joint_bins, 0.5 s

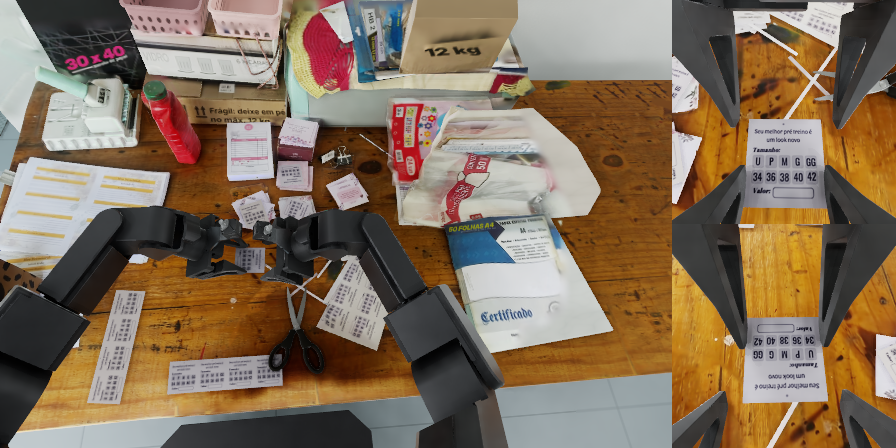R joints -36 20 35 -71 -41 63 53, 445 -47 71, 4 70 -71, 100 -6 0, 71. L joints 42 -18 -44 68 42 -63 -49, 448 3 78, -3 -70 -71, -100 5 0, 49. Camera 148 -87 821, 44 -12 -89, -9 -99 8

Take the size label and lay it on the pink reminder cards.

127 128 128 129 127 129 128 184 128 128 128 128 128 128 128 99
